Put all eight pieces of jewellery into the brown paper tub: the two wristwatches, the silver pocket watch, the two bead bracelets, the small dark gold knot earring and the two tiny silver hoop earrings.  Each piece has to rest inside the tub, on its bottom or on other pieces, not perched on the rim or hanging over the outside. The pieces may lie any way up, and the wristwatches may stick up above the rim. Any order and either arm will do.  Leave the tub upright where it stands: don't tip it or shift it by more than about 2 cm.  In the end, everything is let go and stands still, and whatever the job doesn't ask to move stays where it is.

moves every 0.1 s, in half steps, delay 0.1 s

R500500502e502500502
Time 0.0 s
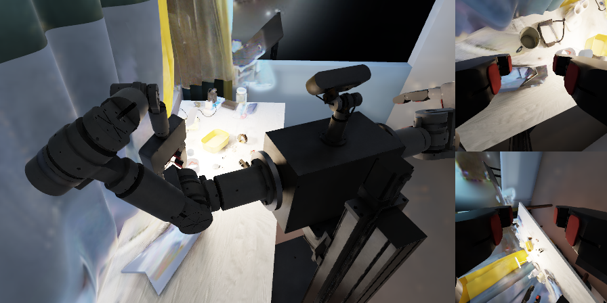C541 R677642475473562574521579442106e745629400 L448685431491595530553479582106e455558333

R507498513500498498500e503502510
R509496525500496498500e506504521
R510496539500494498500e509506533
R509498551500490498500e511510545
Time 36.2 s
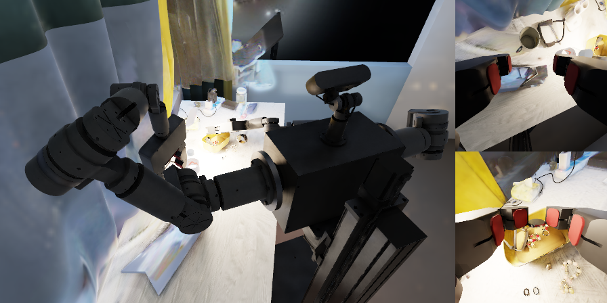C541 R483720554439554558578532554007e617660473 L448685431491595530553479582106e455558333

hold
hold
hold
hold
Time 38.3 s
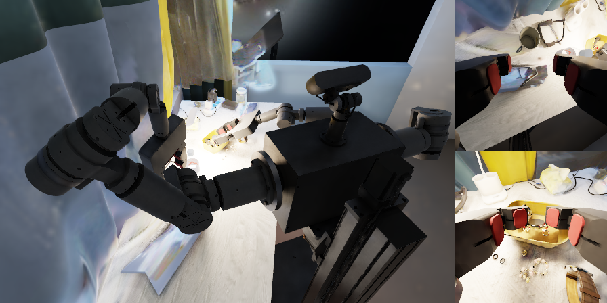C541 R486725546424558528537503593007e633655488 L448685431491595530553479582106e455558333

hold
R500500500500500500540
R500500500500500500540
R500500500500500500537
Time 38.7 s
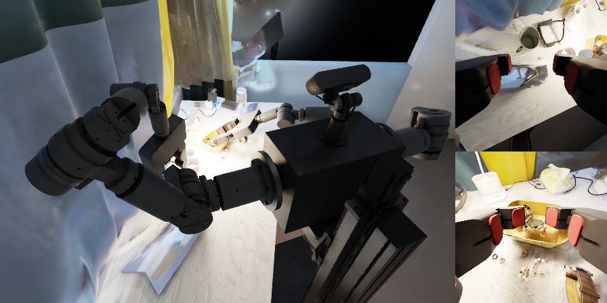C541 R486725546424558529537503593035e633655488 L448685431491595530553479582106e455558333

R500500500500500500509
R500500500500500500505
R500500498500500500509
R504486498e511484513
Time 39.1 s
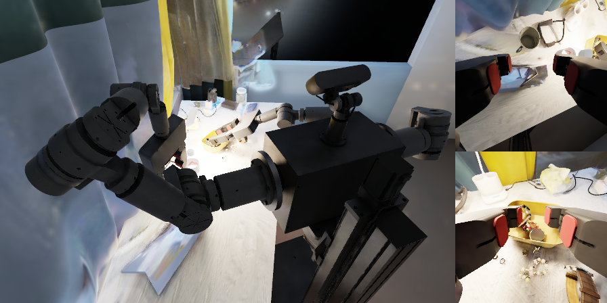C541 R486725546424558528537503593055e634655488 L448685431491595530553479582106e455558333

R508472497500500500509e518480516
R525448493500500500508
R540434486
R552454481504512504540
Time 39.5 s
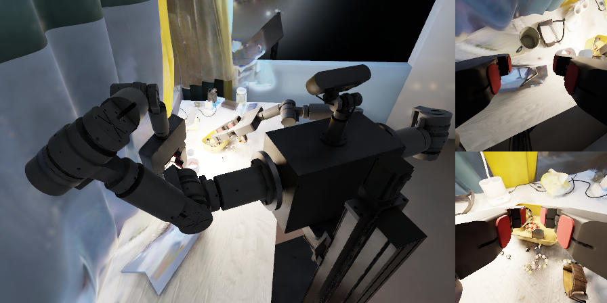C541 R489718543424559528536503593051e639654491 L448685431491595530553479582106e455558333

R559486474505522509540
R563514470511530509529e541626450
R562530468511536511517e519644418
R561538460511540513506
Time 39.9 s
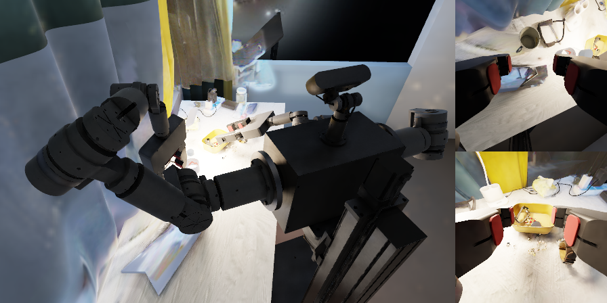C541 R501715538427552544552502585104e649670486 L448685431491595530553479582106e455558333

R559538458513538513500
R556532466515534514500
R548530465518528516500
R533524473524516519500
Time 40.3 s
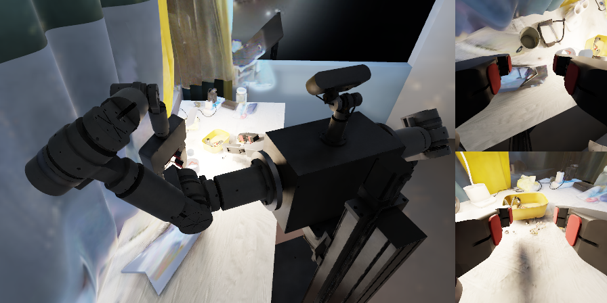C541 R512723530436540566572501569106e650691467 L448685431491595530553479582106e455558333

R522522482526504521500
R516520484526500521500
R513516489526500521500
R507508489519498514500
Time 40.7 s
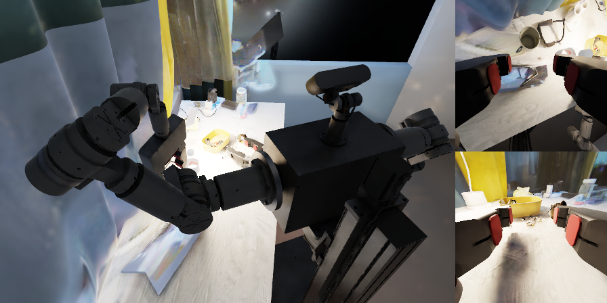C541 R518729527436515575576501565106e655698456 L448685431491595530553479582106e455558333

R503504492513498509500
R502502496508500505500
hold
hold
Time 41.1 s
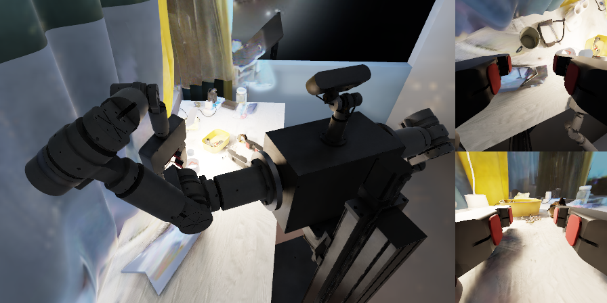C541 R519730526435508576576500565106e655699454 L448685431491595530553479582106e455558333

hold
hold
R493508507500494500460
R487518513500490500460
R488526515500490500515
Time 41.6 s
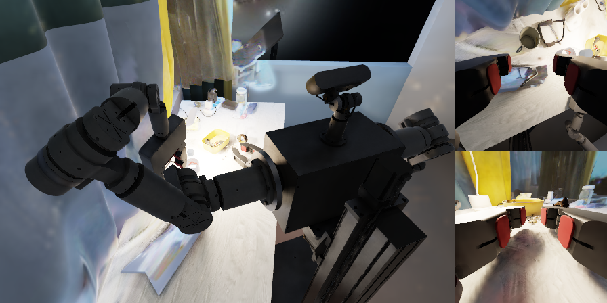C541 R517731526433508573574500568059e655699456 L448685431491595530553479582106e455558333

R491528513500492500500
R493516507
R498502502500500500513
R495500506
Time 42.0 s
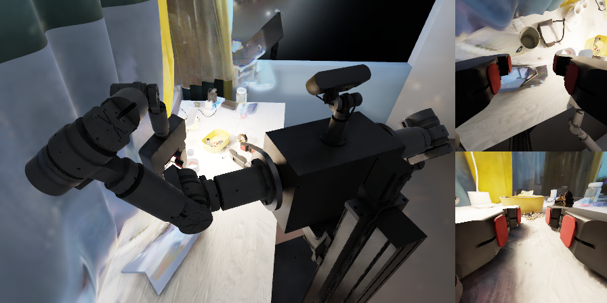C541 R516734529430507571571500570066e655697459 L448685431491595530553479582106e455558333

R489500509500500500505
R487502513500500500512
R487502513
R493508505498500500509
